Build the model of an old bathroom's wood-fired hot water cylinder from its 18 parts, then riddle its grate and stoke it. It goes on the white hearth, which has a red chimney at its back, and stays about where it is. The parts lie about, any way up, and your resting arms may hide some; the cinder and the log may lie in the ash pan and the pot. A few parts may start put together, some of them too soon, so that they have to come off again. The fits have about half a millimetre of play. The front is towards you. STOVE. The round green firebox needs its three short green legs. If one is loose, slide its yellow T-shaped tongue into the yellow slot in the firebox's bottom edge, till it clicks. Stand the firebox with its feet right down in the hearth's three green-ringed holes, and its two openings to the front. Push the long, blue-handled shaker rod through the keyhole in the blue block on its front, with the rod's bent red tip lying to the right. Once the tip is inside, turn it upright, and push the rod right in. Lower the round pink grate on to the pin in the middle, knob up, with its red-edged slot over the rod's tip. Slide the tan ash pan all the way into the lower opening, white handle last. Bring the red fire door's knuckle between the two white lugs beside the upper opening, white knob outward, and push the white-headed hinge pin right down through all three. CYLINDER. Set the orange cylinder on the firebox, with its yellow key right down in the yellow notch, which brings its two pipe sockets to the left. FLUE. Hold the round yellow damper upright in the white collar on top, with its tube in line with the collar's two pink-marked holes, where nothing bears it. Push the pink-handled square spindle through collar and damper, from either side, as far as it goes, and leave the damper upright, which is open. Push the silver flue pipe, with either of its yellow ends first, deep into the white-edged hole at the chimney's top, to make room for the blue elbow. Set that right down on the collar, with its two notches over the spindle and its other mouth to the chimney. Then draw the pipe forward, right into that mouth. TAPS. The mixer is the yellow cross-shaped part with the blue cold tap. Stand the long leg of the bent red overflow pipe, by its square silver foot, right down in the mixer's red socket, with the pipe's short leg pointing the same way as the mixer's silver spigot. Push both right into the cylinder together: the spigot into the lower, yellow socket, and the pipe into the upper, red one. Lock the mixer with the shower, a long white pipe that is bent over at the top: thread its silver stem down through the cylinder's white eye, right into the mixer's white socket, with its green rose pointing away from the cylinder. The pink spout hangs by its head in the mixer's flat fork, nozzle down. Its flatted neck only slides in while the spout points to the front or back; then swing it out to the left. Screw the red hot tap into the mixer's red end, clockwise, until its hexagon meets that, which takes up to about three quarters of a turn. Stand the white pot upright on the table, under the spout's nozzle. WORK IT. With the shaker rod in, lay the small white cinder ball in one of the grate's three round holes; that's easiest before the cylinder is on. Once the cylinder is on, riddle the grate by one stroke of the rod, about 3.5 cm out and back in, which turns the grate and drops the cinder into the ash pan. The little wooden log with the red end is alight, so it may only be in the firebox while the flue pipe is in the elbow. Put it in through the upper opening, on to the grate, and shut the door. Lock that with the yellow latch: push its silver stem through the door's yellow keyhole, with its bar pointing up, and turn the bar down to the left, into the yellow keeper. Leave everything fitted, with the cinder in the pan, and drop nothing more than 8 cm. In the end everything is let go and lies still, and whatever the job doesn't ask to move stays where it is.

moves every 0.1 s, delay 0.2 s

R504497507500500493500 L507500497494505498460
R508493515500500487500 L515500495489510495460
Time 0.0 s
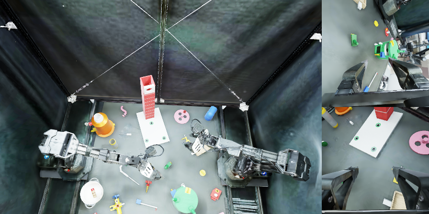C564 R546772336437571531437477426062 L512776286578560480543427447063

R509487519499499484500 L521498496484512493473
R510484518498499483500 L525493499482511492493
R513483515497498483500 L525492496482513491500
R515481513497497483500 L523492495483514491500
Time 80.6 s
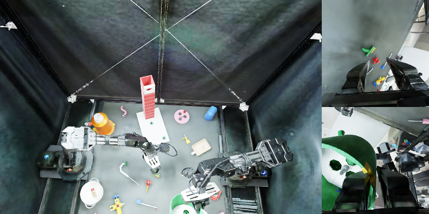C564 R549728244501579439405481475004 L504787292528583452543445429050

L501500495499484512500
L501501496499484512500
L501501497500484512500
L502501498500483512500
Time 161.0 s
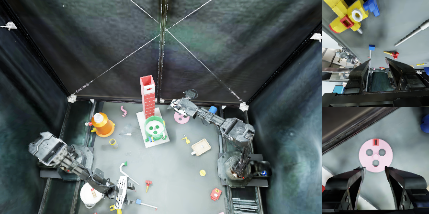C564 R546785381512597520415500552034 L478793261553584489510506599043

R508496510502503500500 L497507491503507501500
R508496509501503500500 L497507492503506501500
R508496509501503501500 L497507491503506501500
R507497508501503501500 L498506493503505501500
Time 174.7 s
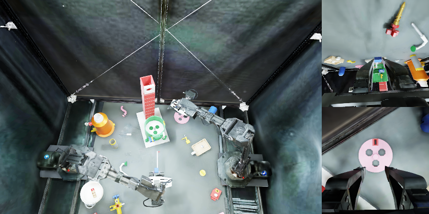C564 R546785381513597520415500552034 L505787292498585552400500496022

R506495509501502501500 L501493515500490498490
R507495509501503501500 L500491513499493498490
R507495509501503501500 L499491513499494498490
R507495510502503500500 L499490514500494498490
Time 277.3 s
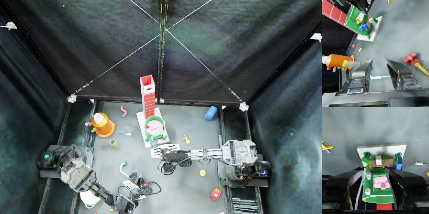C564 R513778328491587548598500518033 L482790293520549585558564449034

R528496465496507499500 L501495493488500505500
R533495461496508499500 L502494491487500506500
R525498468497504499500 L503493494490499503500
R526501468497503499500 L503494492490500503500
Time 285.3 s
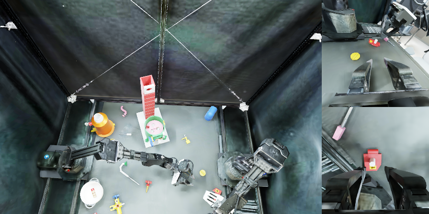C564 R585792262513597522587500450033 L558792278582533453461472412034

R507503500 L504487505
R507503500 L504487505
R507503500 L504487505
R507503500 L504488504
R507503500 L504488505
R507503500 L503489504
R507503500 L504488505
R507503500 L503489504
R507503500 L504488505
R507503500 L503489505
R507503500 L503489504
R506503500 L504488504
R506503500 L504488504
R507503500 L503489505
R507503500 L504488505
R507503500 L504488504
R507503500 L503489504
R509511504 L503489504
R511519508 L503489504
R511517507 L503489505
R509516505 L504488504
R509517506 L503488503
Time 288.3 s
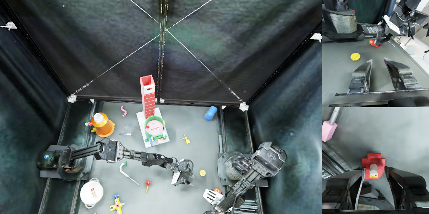C564 R587802265513597522587499451033 L559791278582532453461472412034

R505502501 L502493502
R504502501 L502495501
R504502501 L501497501
R504502501 L501498499
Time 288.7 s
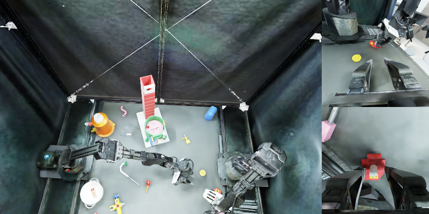C564 R588803265513597522587499451033 L559789279583531454461472412034

R504502501
R504502501
R504502501 L501498501
R504502501 L501498500
R505502501
R504502501
R504502501
R505502500
R505502500
R504502501
R504502501
R504502501
R505502500
R504502501
R504501501
R504501500
R504501500
R504501500
R504502501
R505502501
R507503502
R508504501
R506503501500499499466
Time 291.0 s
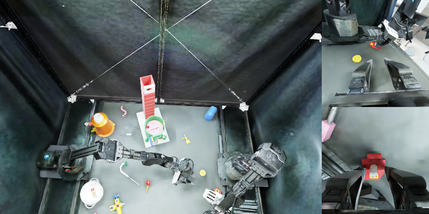C564 R588803265514597522587499450033 L559789279583531454461473412034

R503501500500499499466
R503500500500500500481
R503501500500499500488
R503501500500499499489
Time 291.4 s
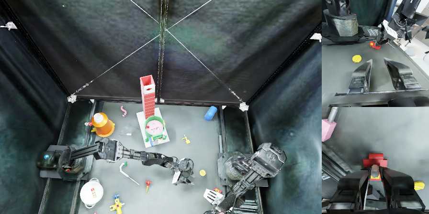C564 R588804265513597522587499451012 L559789279583531454461473412034

R503501501500499499489
R503501500
R503501500
R503501501
R503501501
R503501500
R503501500
R503501500
R503501500
R503501500
R503501500
R503501500
R503501501
R503501500
R503501500
R503501500
R503501501
R503501500
R503500500
R503501501
R502501500
R500484499 L491479490500503498500
R499467498499500500490 L482459479500506497500
R499467498496502500490 L478452477501507496500
R499476501494504500490 L477460477501507497500
R499483503494506499490 L477469481501506499500
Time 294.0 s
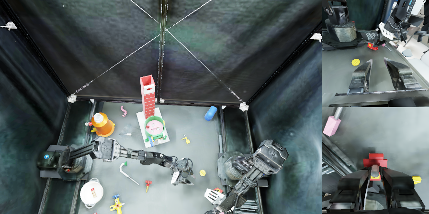C564 R589798265514597522587499450012 L557779277583528451457475413034

R497487503492507499490 L477471486501505499500
R496490503490508500490 L476472488501504499500
R497492504489509500490 L475471489501504499500
R499497503492506499490 L482485492500503500500
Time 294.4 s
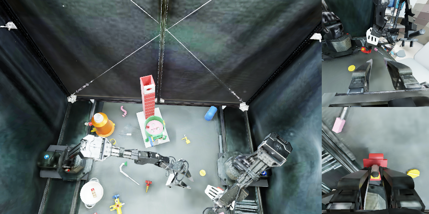C564 R588791266515598513583494444012 L550764272581525446451478416034

R498497503492506499490 L482486495500503500500
R497496505491507499490 L479483499501503500500
R495495507490509499490 L476476503501503499500
R495495507489510500490 L474476507502502499500
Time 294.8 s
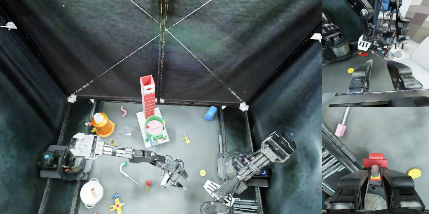C564 R586789267515599500578488438012 L543754270579522443447481418034

R494495507489510500490 L474478512502501500500
R494495507489510499490 L474479515503500500500
R494496508488510499490 L474483519503499500500
R493496509488510498490 L474486522503498501500
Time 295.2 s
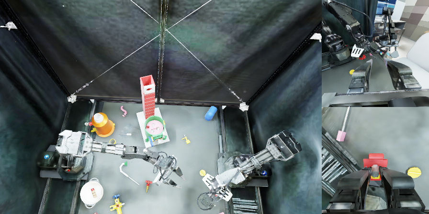C564 R583787270514598486570480431012 L534741272578520441443486419034

R493496508489510498490 L474487524503498501500
R493497508489510498490 L476492528504497502500
R493497509488510498490 L477495532505496503500
R492497509488510498490 L478499533505495504500
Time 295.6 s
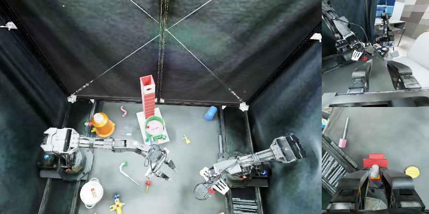C564 R580785273511595471561470427012 L525731279580520443443491418034

R489496509488510499490 L479503536505494504500
R487495509488509500490 L480507539504493505500
R486495510488510500490 L480509540504493506500
R486495510488510500490 L482513540504492507500
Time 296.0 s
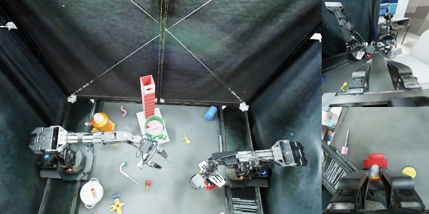C564 R576784277506590457553461425012 L517725290583524449448497415034

R486495510488510500490 L483516541504491507500
R485495511488509500490 L483519541503491508500
R488495507491506500490 L490518528501494507500
R488496507491506500490 L490520528502494507500
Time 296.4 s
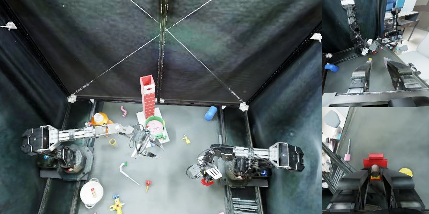C564 R572783281500584445544451425012 L510724303586529458456501410034

R486495508490507501490 L488524532502492509500
R483495512489509501490 L485525540502490510500
R487496508492506501490 L490522530500492508500
R487495508492506501490 L490524528500493508500
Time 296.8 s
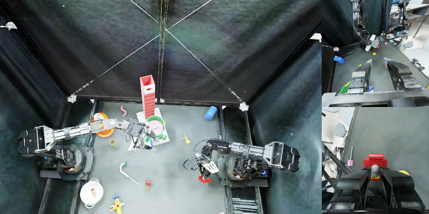C564 R569782285495577437537443427012 L506726313587535466462504407034

R486495510490507501490 L488529530500492510500
R483494513488509501490 L484532538501490511500
R487495509491507501490 L489526529500492509500
R487495509492506501490 L489528527499492509500
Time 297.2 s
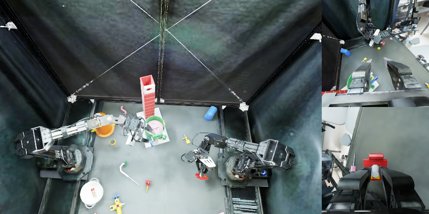C564 R565781288489570430530435430012 L502730323587542475470505405034

R485495510490507501490 L486533528499492511500
R482494514489509502490 L482537535500490513500
R487496510492507502490 L488530525499493510500
R488496509492506502490 L487532523498493510500
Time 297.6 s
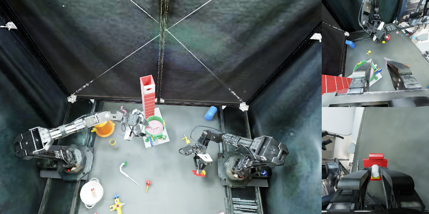C564 R561780292483563424524428435012 L497735333585550483478505403034

R486495510491507502490 L485537525498492512500
R483494514489509501490 L481543530498490514500
R487495510492506502490 L487537522498493511500
R486495510492506502490 L486539521497493511500
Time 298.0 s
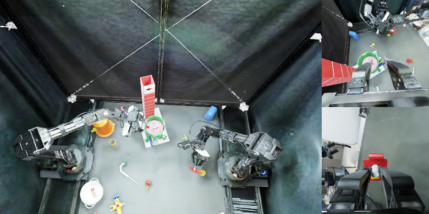C564 R557779296476555420518421441012 L492741341581558491485505401034

R484495512491507502490 L482545521496492513500
R482494515489509502490 L478549524497491515500
R487495511492507502490 L484539517497494512500
R488494510492507502490 L485540514497495512500
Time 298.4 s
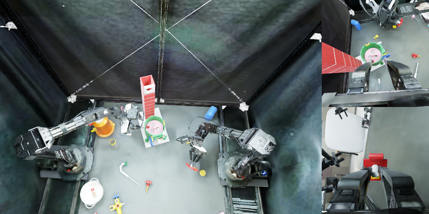C564 R553778300469546417513416448012 L487749348575566497492505400034

R486494512491508502490 L481547513496494514500
R483494514489509501490 L477552515496493516500
R487495511492507501490 L483540512497494512500
R487494511492507502490 L482542508496495513500
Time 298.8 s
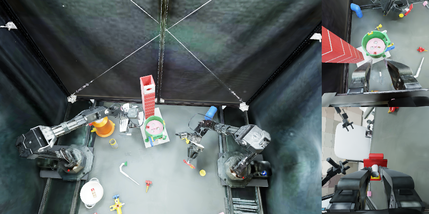C564 R549778304461537416509411456012 L481758353567574502498504400034

R485493513491508502490 L479547505496496514500
R483493515489510501490 L475553504495496517500
R488494510492507501490 L482541503496496512500
R489494510492507502490 L481541499496497513500
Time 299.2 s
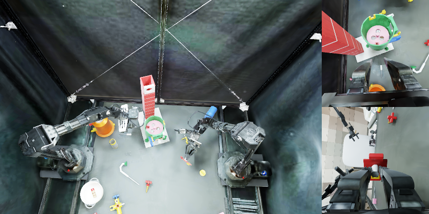C564 R545777308453529417505406465012 L475768355557582504501504400034

R486493512491508502490 L478546495496498515500
R484492516489510502490 L476552492496499517500
R484492516489510502490 L475551488496501517500
R486493514490509502490 L477547486496502516500
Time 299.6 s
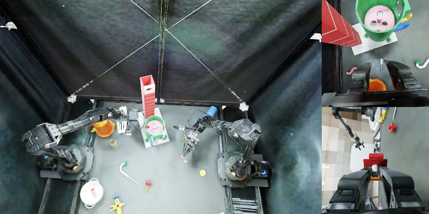C564 R541776311445520419502403475012 L469778356545589504504503400034

R489493512492508502490 L480541486496502514500
R490493509493506502490 L482536488497501512500
R492494508495505502490 L484532489497501510500
R491494509494506502490 L490524493497500507500
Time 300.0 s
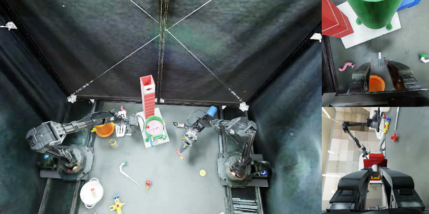C564 R537775315438512422501401485012 L464788354533594502502502400034

R491493509494506502490 L493518494497500505500
R492493509494506502490 L495515495498500504500
R492493508494505502490 L496514496498499503500
R493494508494505501490 L496513496498499503500
